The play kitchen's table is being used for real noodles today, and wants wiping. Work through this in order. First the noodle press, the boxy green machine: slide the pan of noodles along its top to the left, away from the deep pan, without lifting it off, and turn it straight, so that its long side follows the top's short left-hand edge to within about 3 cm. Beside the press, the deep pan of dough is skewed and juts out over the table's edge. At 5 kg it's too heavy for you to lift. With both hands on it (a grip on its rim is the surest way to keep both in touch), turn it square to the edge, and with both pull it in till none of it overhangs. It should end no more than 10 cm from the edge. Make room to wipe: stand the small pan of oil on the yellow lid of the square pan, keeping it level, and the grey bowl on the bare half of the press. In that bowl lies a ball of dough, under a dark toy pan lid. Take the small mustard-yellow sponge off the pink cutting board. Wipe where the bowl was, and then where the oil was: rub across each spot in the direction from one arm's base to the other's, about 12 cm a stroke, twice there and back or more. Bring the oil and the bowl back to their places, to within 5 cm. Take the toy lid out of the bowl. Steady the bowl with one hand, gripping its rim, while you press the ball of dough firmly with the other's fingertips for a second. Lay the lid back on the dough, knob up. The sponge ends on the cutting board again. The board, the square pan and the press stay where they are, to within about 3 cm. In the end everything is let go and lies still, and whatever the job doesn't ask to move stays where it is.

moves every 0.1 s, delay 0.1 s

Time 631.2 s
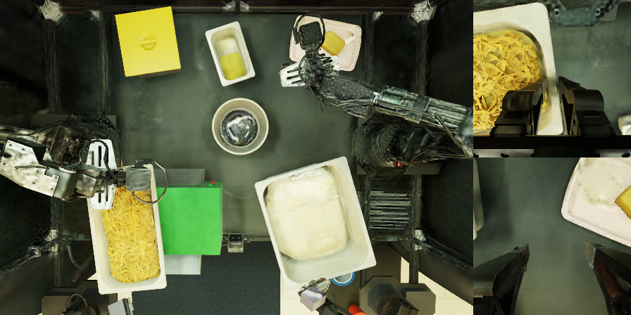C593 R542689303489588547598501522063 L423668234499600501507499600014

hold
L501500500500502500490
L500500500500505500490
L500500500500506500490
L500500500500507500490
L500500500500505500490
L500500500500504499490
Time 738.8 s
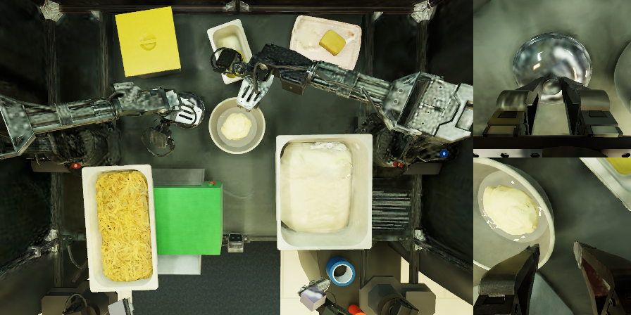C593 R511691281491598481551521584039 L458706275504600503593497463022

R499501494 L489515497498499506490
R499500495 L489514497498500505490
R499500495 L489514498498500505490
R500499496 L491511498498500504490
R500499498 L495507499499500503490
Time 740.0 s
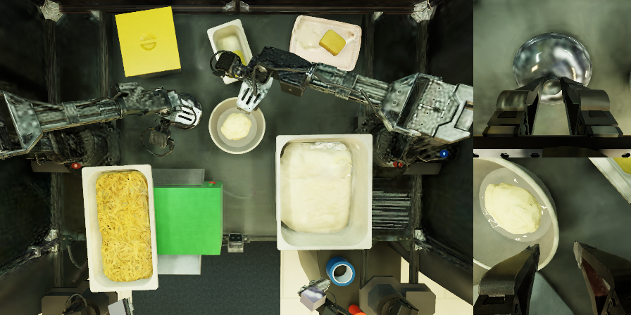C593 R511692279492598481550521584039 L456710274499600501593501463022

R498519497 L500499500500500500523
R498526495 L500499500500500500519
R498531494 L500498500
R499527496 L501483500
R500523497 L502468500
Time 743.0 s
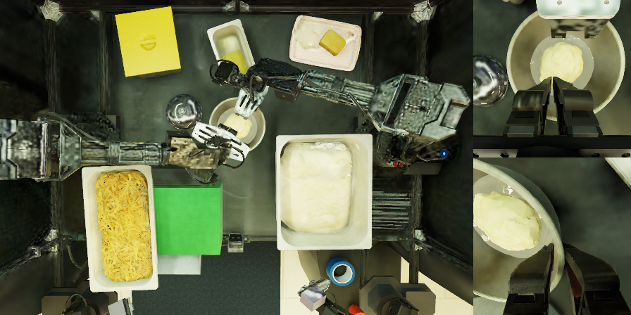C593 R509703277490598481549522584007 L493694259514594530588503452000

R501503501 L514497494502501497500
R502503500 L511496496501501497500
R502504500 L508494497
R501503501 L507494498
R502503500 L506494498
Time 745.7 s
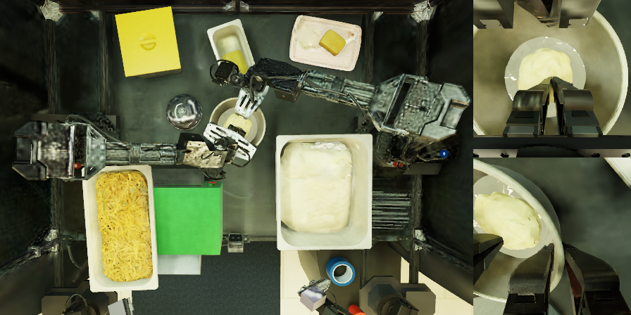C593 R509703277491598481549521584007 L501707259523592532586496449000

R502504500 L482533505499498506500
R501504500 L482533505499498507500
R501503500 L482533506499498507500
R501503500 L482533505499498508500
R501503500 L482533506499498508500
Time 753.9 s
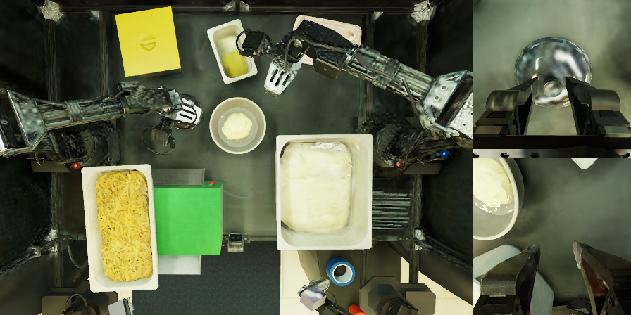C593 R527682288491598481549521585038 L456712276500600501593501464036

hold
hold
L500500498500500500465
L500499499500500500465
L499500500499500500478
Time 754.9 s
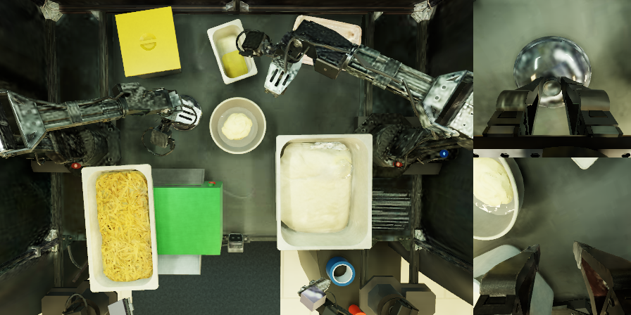C593 R527682288491598481549521585038 L455711275498600501593502464022

L506462503
L506472503
L506484503
L506491503
L507493503
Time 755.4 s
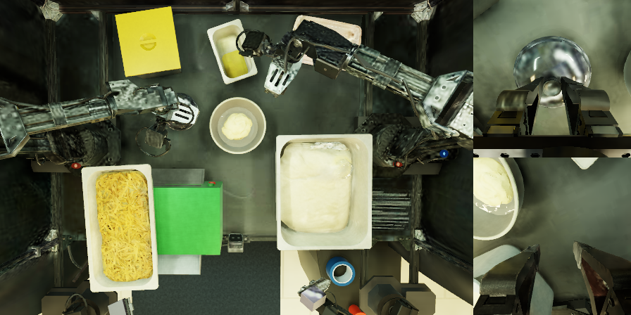C593 R527682288491598481549521585038 L454702275497600501593503464022

L506494503
L507494503
L505495502
L504496501
L502498501
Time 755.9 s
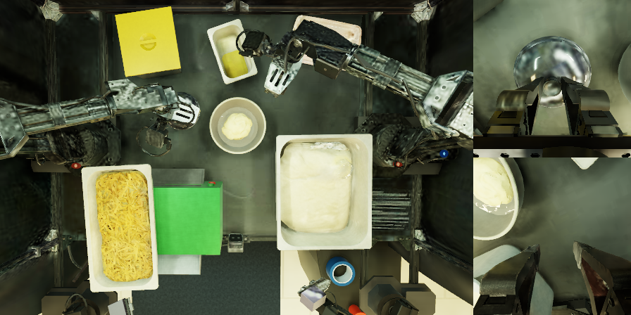C593 R527682288491598481549521585038 L456701275499600501593501464022

hold
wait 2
L503483499
L507465498
L511451496
L514448494
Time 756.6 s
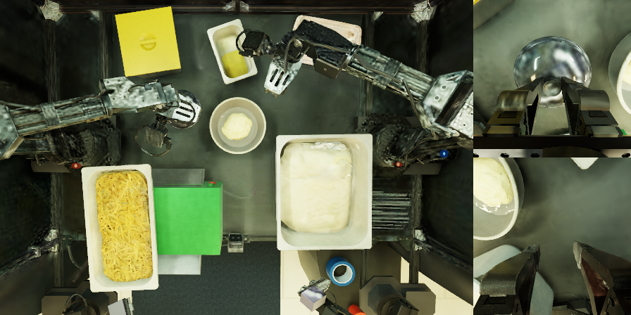C593 R527682288491598481549521585038 L458693275500600502593501463022

L521461491
L527475490
L531490488
L532498488
L533501487
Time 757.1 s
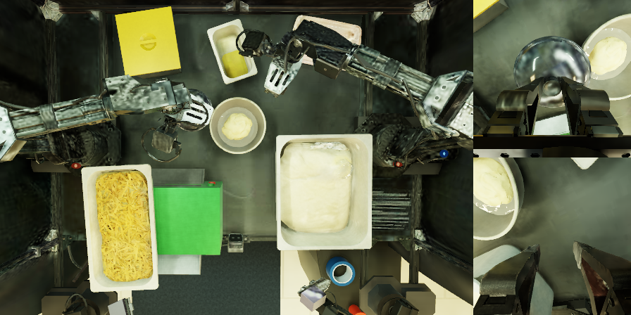C593 R527682288491598481549521585038 L470679272501600502593500463022

L534502487
L534502488
L534503487
L534503487
L534503488
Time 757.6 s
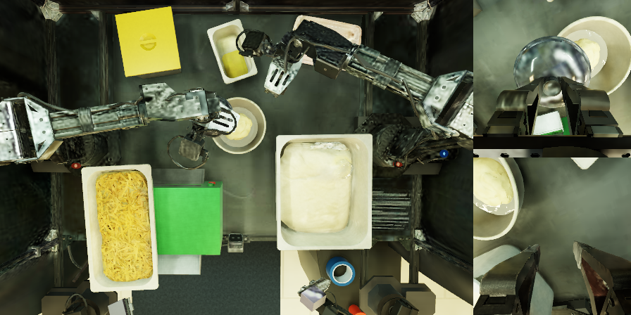C593 R527682288491598481549521585038 L484679267500600502593501463022

L534505487
L534507487
L527516489
L521524491
L512531495
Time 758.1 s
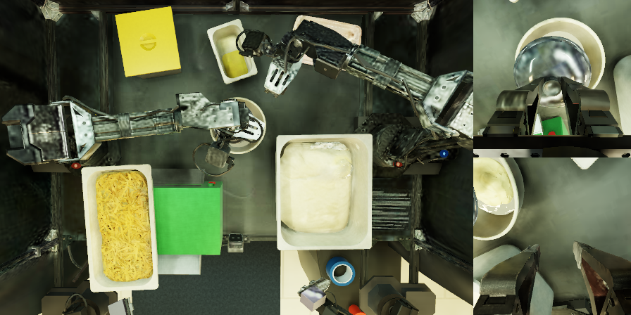C593 R527682288491598481549521585038 L498684262499600502593502463022

L507533497
L502524498
L499524498
L498524498
L498525498
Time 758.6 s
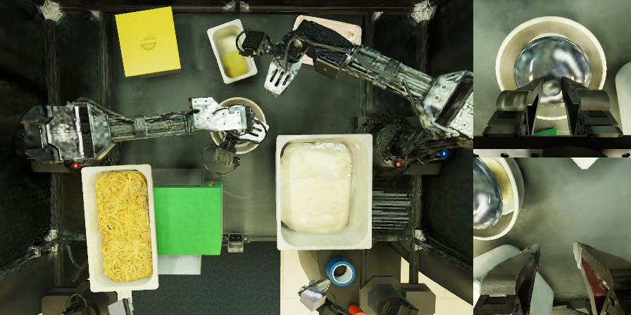C593 R527682288491598481549521585038 L500693262500600502593500463022

L497518498
L497514498
L497514498
L497515498
L497514498
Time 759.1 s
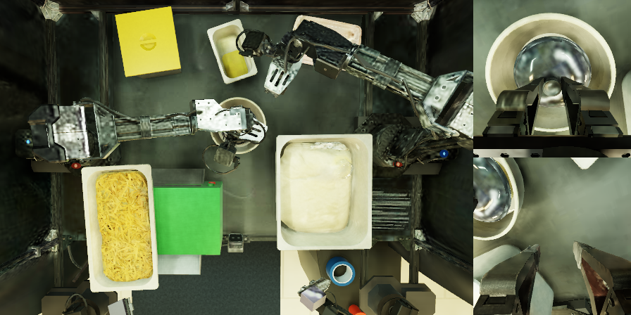C593 R527682288491598481549521585038 L500699262501600502593500463022

L497514498
L496514498
L496513498
L497510498
L497508498
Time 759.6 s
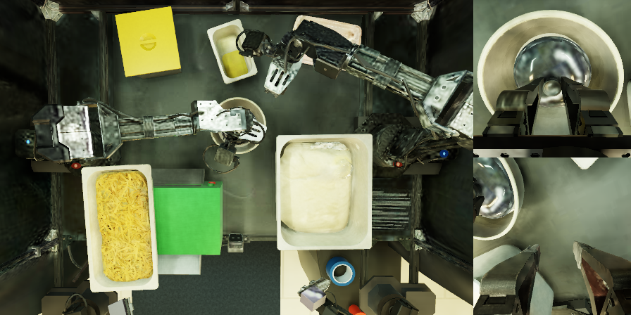C593 R527682288491598481549521585038 L500702262501600502593500463022

L497506498
L497504498
L496504498
L496504498
L497503498
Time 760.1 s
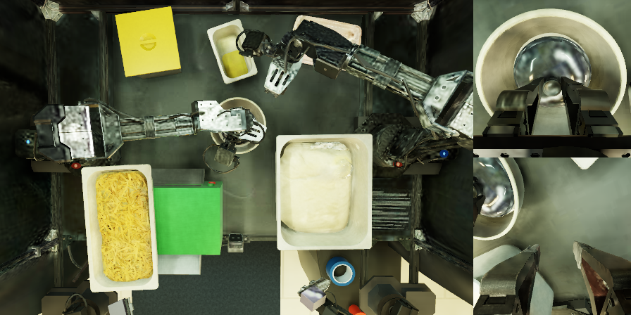C593 R527682288491598481549521585038 L500703262500600502593501463022

L499502498
hold
hold
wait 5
L500500500500500500523
L500500501500500500523
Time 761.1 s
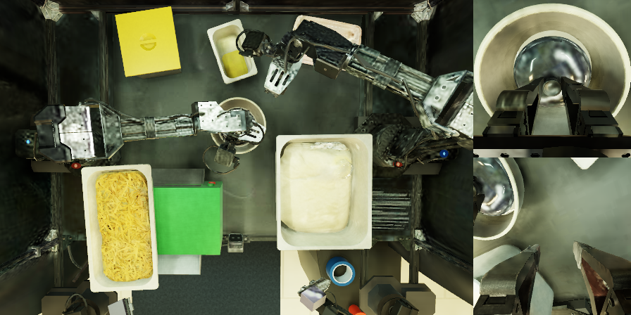C593 R527682288491598481549521585038 L499704261499600502593501464025

L500499500500500500519
hold
L500481500
L500464500
L497446501
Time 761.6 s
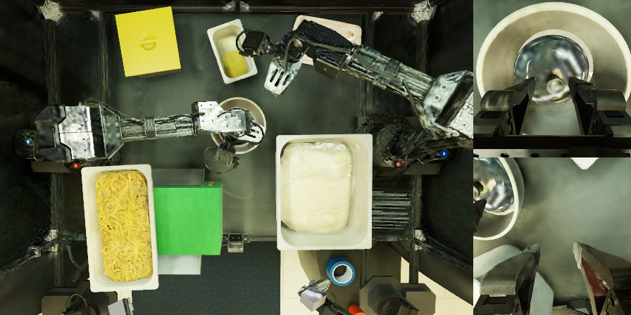C593 R527682288491598481549521585038 L498702261497600502593504464044

L493434501501500497500
L480436503501500496500
L468441504501500497500
L459449506
L454454508
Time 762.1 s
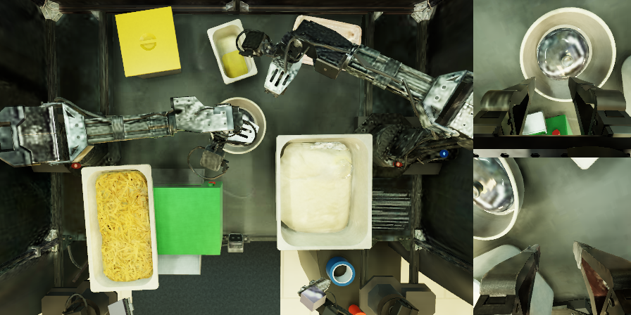C593 R527682288491598481549521585038 L489679261498600502593502464044

L469470508
L485484506
L495495504
L498495504
L498495504
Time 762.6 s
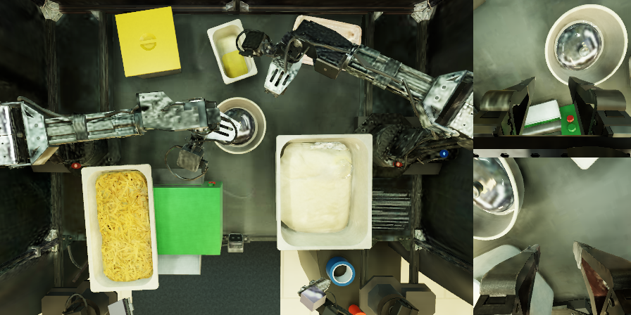C593 R527682288491598481549521585038 L481672262498600502593502464044

L499495504
L499496503
L499498502
hold
hold
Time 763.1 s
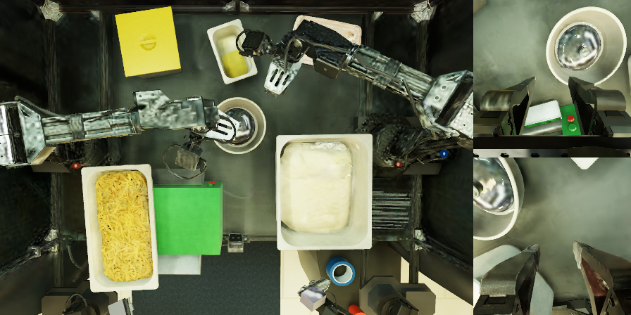C593 R527682288491598481549521585038 L481671263499600503593502464044

hold
hold
hold
hold
hold
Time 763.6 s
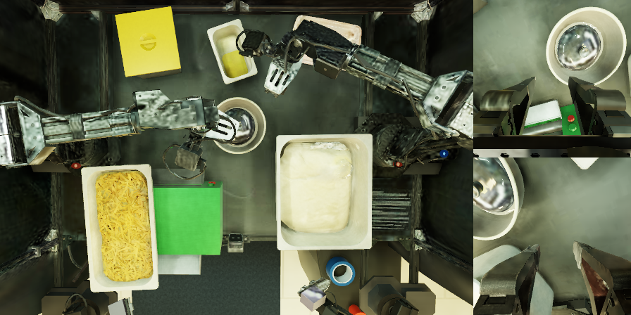C593 R527682288491598481549521585038 L481671263499600503593502464044

hold
hold
hold
hold
hold
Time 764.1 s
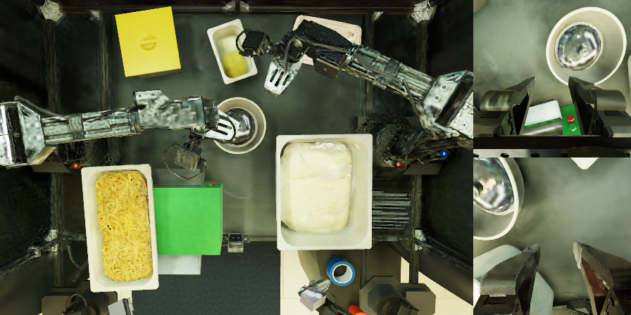C593 R527682288491598481549521585038 L481671263499600503593502464044

hold
hold
hold
hold
hold
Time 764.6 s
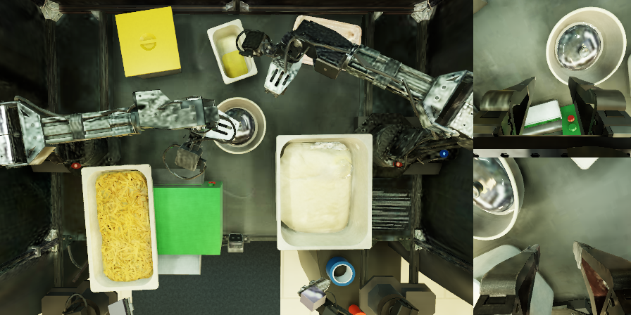C593 R527682288491598481549521585038 L481671263499600503593502464044

done
